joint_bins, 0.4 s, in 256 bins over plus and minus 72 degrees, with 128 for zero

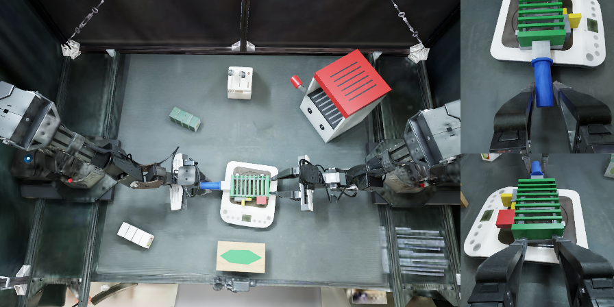R joints 14 15 65 16 -60 -2, -51 -87 53, -1 93 -37, 100 1 -1, 29. L joints -18 2 60 -38 -27 24, -52 101 50, 3 -78 -62, -100 -3 -2, 20. Camera -250 27 990, 30 1 -95, 2 -100 0

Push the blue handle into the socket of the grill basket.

131 110 132 136 141 121 113 127 127 130 129 127 127 0
